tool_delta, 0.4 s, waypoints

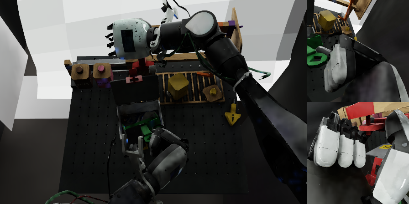R -51 651 476, -2 100 1, 100 2 1, 18, tips 52 100 73, 53 57 77, 28 80 14, 41 79 -2, 54 79 -14. L -26 692 235, -22 79 57, 94 1 35, 18, tips 39 -95 72, 39 -51 74, 23 -73 15, 37 -72 0, 53 -72 -12. Camera 851, -2 90 43, 100 2 0

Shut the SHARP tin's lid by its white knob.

R473501477500500498518t500506502i500496501m500500500 L527465494503511519482t500500500i500500500
